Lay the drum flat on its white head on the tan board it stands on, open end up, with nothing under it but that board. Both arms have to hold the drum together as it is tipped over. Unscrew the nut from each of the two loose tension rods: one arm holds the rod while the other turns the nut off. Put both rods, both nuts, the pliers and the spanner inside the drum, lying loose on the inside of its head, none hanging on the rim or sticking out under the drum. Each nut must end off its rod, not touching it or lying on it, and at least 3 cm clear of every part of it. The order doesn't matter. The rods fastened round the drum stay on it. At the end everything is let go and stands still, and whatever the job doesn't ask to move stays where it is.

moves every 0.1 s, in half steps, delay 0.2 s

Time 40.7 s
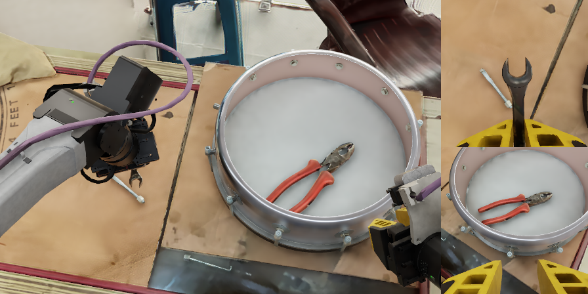C561 R550664319471566569592501538028 L461683357500592538598493518008

L653446534527570490493
L655454532527572490493
L654458528527574490493
L654460526525576490493
L654460524525576490493
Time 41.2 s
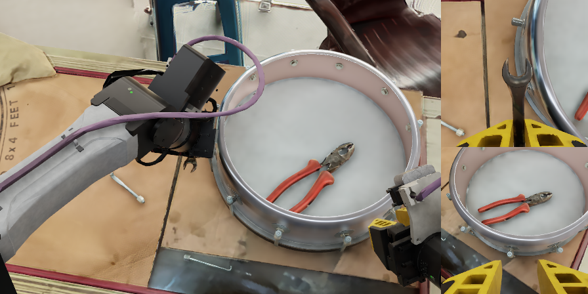C561 R550664319471566569592501538028 L487680362519589542596492475008

L646464525525572492493
L640468524523570494493
L617488523518558499493
L599506522512548502493
L565534512503534508493
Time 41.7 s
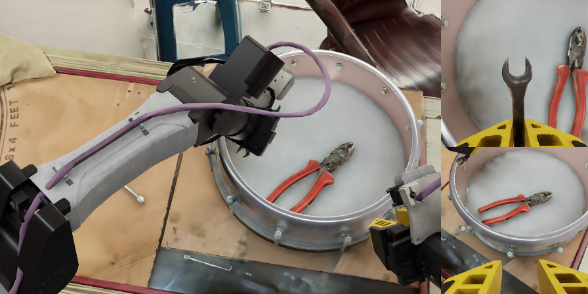C561 R550664319471566569592501538028 L513682367535586537577496437008

L545552505496522513493
L531558501490514514493
L528558499488510512493
L531550505491506508493
L538544510495504505493
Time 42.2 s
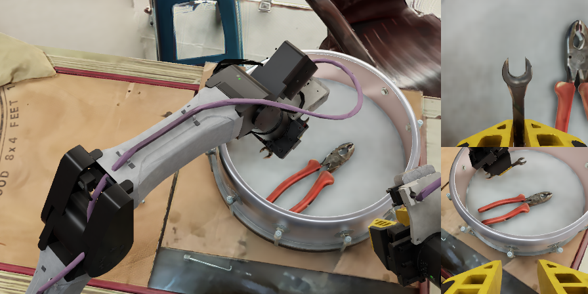C561 R550664319471566569592501538028 L523697372532590529566501425008

L536530508
L529520503498504498493
L520508497498504498493
L520502499500502498493
L518500497
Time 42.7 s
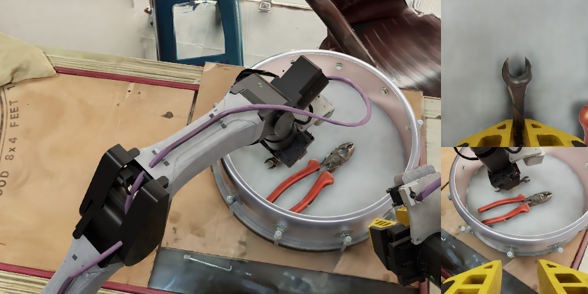C561 R550664319471566569592501538028 L526711374526594523565501424008

L515500495
L515500495
L515500495
L515500495
L515500495
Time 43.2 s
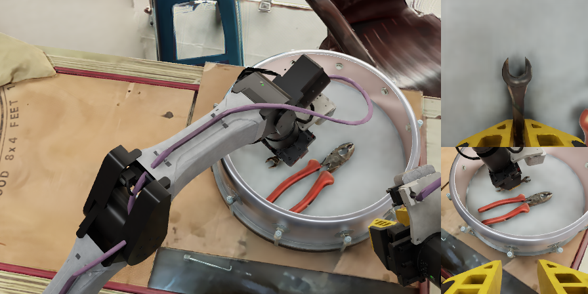C561 R550664319471566569592501538028 L527712374526594523565501424008

L515500495
L516500497
L513500496
L508500497
L504498497
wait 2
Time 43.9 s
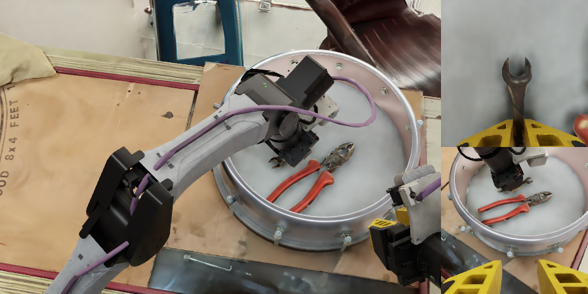C561 R550664319471566569592501538028 L528712374526594523564501423008

L502500498500500498514
L502500498500500498512
L500498500500500498510
L494496503
L490496502
L490496502
L499474506502500498500
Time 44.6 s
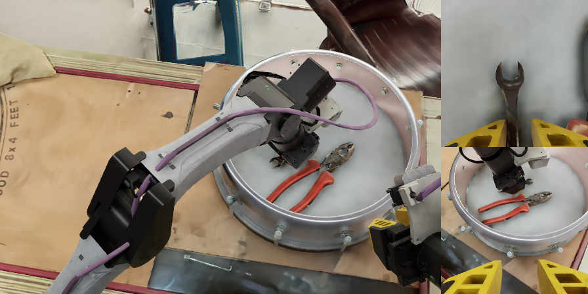C561 R550664319471566569592501538028 L530712373528593523563500423019

L508452513505500495500
L508422511512500486500
L508396511519500481500
L487390494519500479500
L480362491524500474500
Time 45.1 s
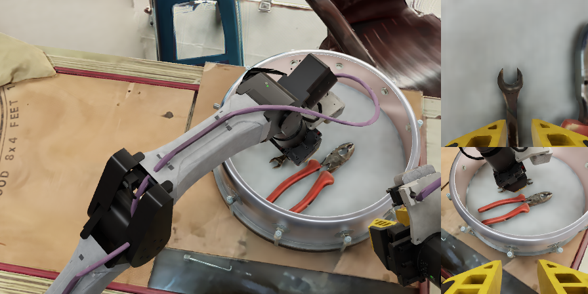C561 R550664319471566569592501538028 L530710373530593523563499422019

L469342483530498471500
L461338482531498469500
L437356474526490475500
L416374469519482483500
L401398476506462489500
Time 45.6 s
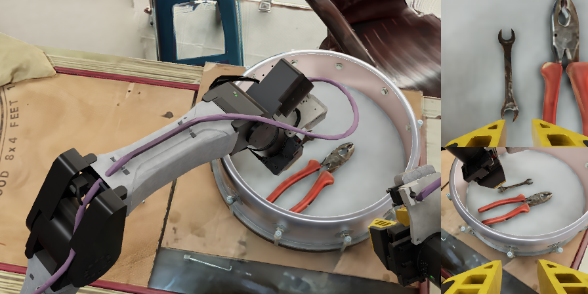C561 R550664319471566569592501538028 L520697364535589528563499422019

L394414485499448492500
L396436497491434495500
L394458497482428501500
L396468497478426502500
L396470497476424502500
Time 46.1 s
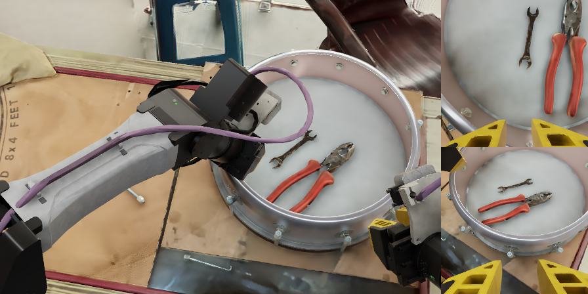C561 R550664319471566569592501538028 L503684357533589533579493439019

L398466496480424501500
L400462498482422501500
L405464501484424499500
L407468503484424499500
L408476509486424498500
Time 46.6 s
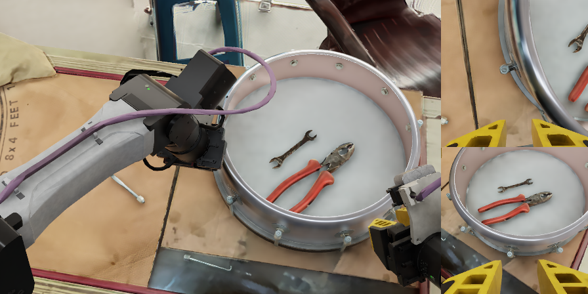C561 R550664319471566569592501538028 L486686356517595526597488481019

L412482508486426498500
L414498508485426496500
L416516506483428497500
L411542498478428500506
L410556494476430500506
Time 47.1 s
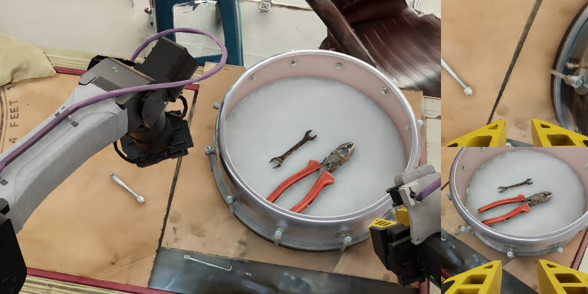C561 R550664319471566569592501538028 L471689357507598518595488528019

L416562491476436502506
L424564492476440504500
L441548497483452505500
L453532499487462504500
L472512501494478503500
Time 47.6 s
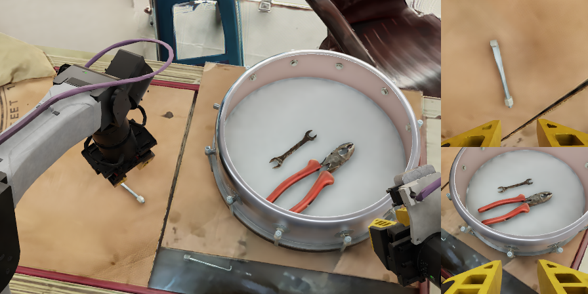C561 R550664319471566569592501538028 L454702355502600503575497566027

L482500501499488504500
L490492500499494504500
L492490501
L490490500
L492490499
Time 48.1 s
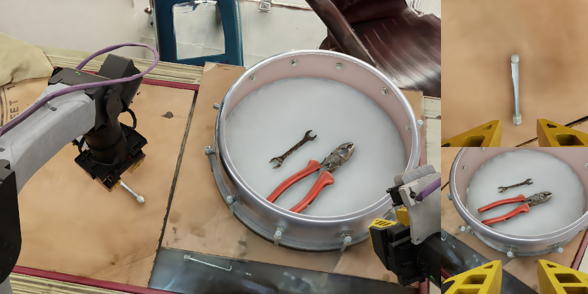C561 R550664319471566569592501538028 L451706355501600499567500575027

L492490501
L492490501
L492492501
L492496499
L492498499
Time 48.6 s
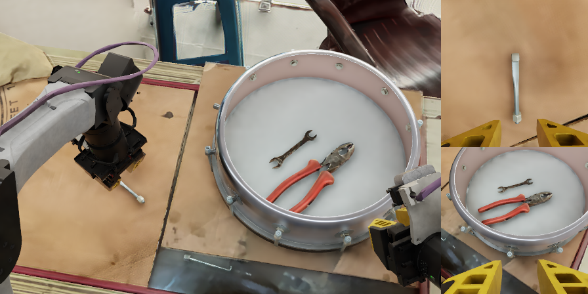C561 R550664319471566569592501538028 L451705355501600499566500575027

L496498501
hold
hold
hold
hold
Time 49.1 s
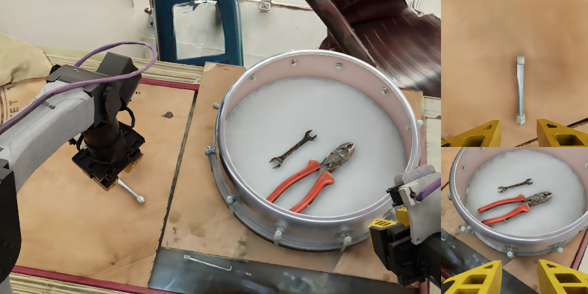C561 R550664319471566569592501538028 L450705355499600499566502575027

L502520502
L504538501
L504540501
L504550497
L506548499
L506544499
L506540499
L506536499
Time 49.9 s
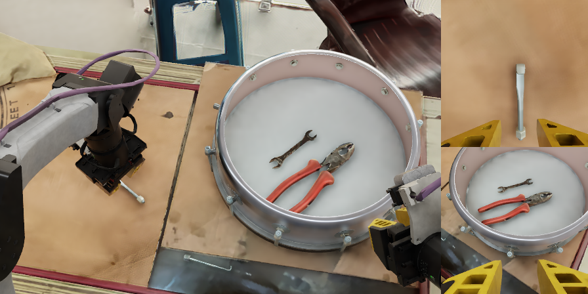C561 R550664319471566569592501538028 L450710355499600498566502575027

L504534499
L504534497
L504534497
L503532495
L503526495
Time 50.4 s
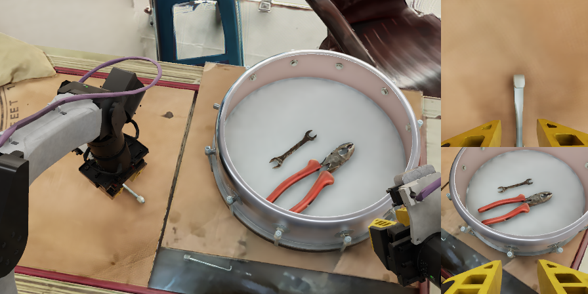C561 R550664319471566569592501538028 L450715356499600499565501576027

L503520495
L505516495
L503514493
L503514493
L503514493
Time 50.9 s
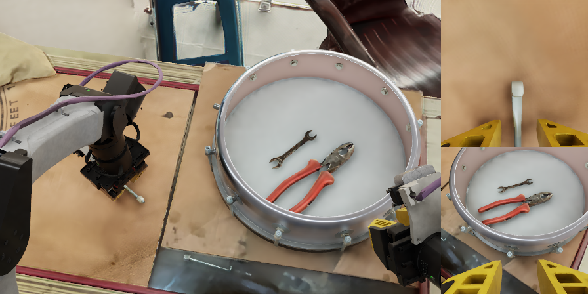C561 R550664319471566569592501538028 L450716356500600500565501576027

L503512493
L501508496
L501508496
L502508498
L501508496
L499506496
L499506496
L501508496
L501506496
L499506496
L499508496
L501506496500502500474
L501506496500502500474
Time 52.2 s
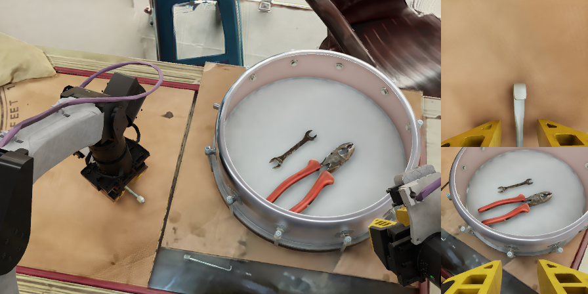C561 R550664319471566569592501538028 L450717356499600499565501576027

L499506492498502500489
L499506492
L499506492
L499506492
L499506492
L499506492
L499506492
L499506492
L499506492
L499506492
L499506492
L499506494
L499506494
L499506492
L499506494
L499506492
L499506492
L499506492
L499506492
L497490470486502500496
L498472448475502498496
R488494512506500497500 L510440448473502486496
R476486526511502494500 L525408453473500472496
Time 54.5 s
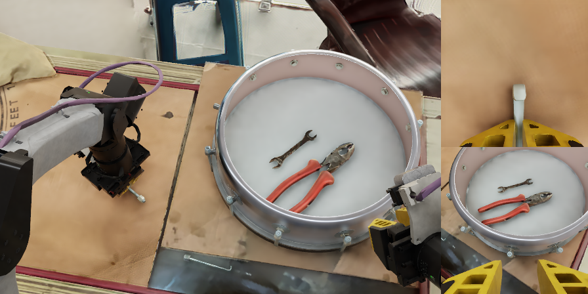C561 R550664319471566569592501538028 L450717356500600500565500576005

R443486534513496494500 L534388472479498457496
R419484537514494498500 L534378484485498446496
R395484537512488500500 L527384479482496440496
R382482537510486500500 L525392470478498439496
R376482536510484500505 L529396465475500435496
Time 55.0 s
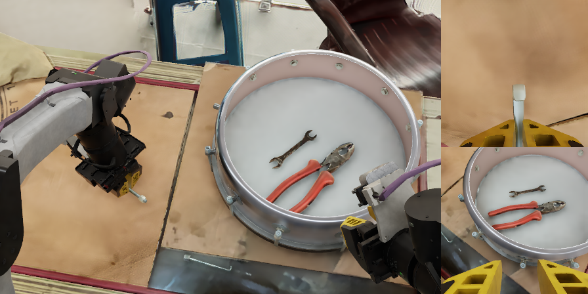C561 R539666321468566568589496546028 L453707351515598486564501577005

R370478537510484500505 L533396464475500433496
R370486537510484498506 L528400471479500434496
R370490537508482499500 L523406478482500438496
R374494535508482497500 L515426490488502449496
R374494533507480495500 L508444499495506458496
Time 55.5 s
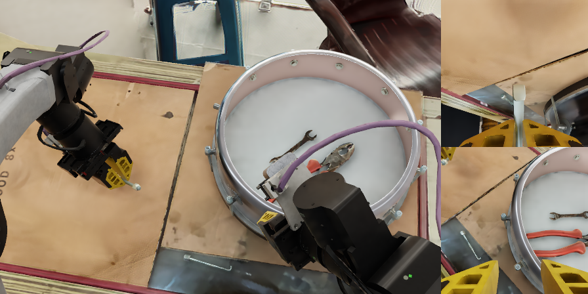C561 R512668325460568561579492561034 L454694348547585475559491580005

R371496531507478493505 L510458498497506470496
R371498531507478491505 L510464496500504478497
R372496533507476493500 L512464496501502484496
R373494531507476495500 L512466496500500486496
R393504529507478495500 L510468496500500486497
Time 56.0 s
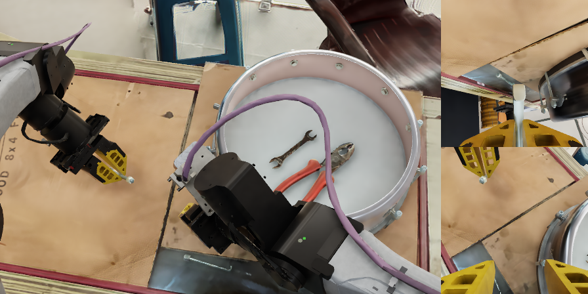C561 R485670331454569555569489572039 L454690348558576471559485580005

R411514527507478495500 L510468496500500488497
R445532525505484491500 L506472499500500490497
R466540526502486489500 L504480499501498494497
R481528517503490493500 L502488500
R488512512502494498500 L500494500
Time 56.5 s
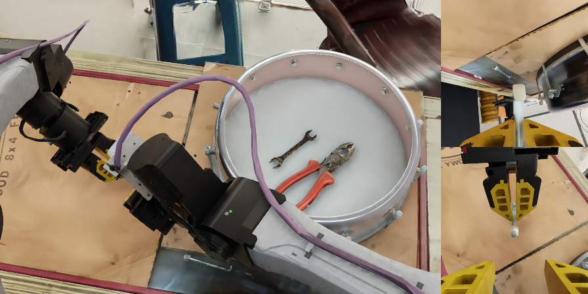C561 R467672337450569552560484579039 L455688348562573471558483580005

R491498510 L500496500
R493496509
R493496509
R493498509
R493498507
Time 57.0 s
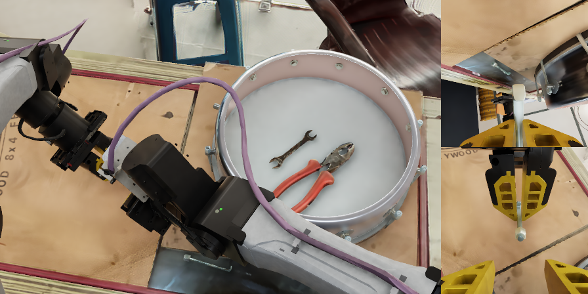C561 R465675338450570551557482580039 L456687348563572471557482580005

R495502507
R499504504
R500504502
R502500502
hold
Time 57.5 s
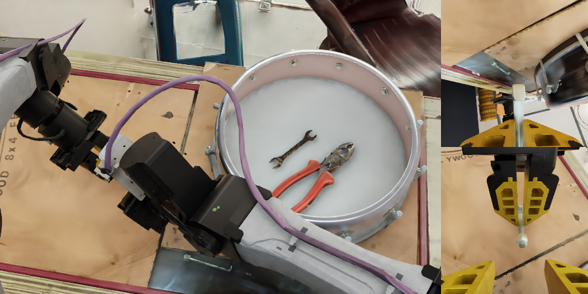C561 R464675338449569551556482581039 L456686348563572471557482580005

hold
R500500502486518514500
R498500502472536529500
R495502505451564550500
R493504507434586567500
R493506509424600579500
R493508509416606584500
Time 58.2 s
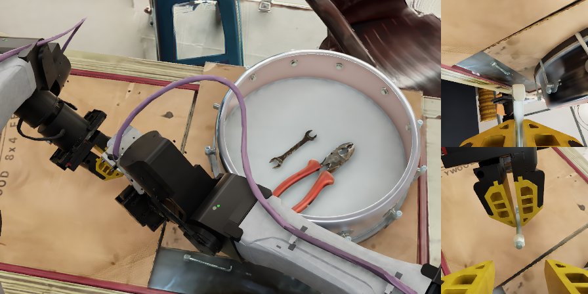C561 R464675339448569551571500571039 L456686348563572471557481580005

R495506509415610587500
R493506509413612589500
R491504510413612589500
R491504510413612589500
R488510514422602582500
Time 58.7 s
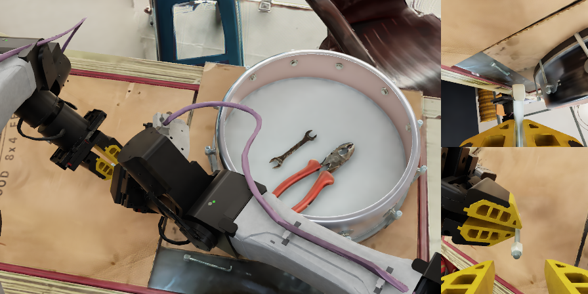C561 R463676341448568551581559504039 L456686348563572472557481580005

R488516516431590572500
R488522516444572556500
R488526516454558542500
R494518511470538527500
R499510504482524515500
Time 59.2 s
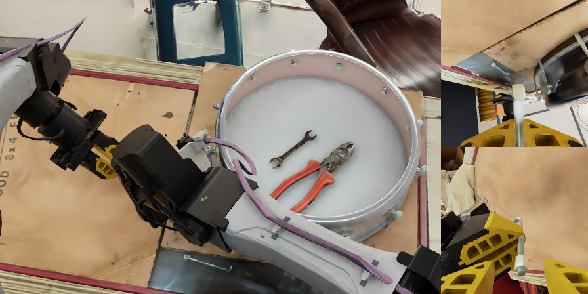C561 R461678344447567552535573441039 L456686348563572472557481580005

R504506499489514508500
R504504499494508503500
R504504499496506501500
R504504499
R504504499
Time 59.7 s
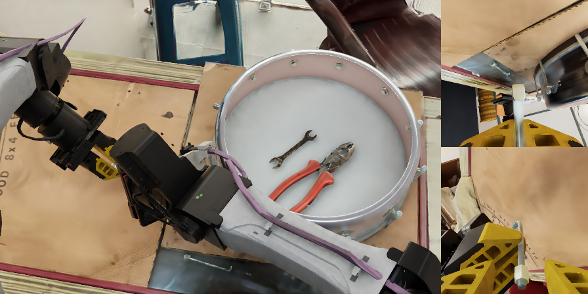C561 R460680345447567552521569431039 L455686348563572472557481580005

R504504499
R504504499
R504504499
R504504499
R504504499
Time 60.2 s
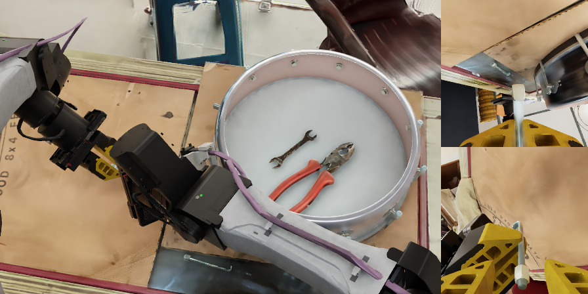C561 R460680345447567552519569430039 L455686348563572472557482580005

hold
hold
hold
hold
hold
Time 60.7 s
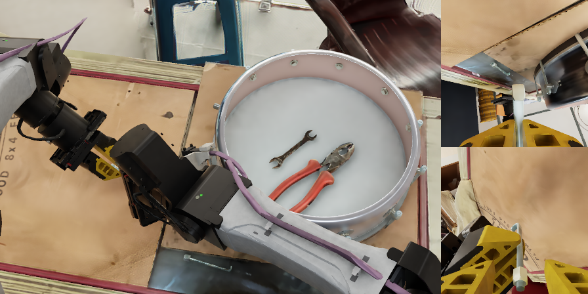C561 R460680345448568552519569430039 L455686348563572472557482580005

R500500500500498500468
R500500500500498500468
R498500500500498500483
hold
hold
hold
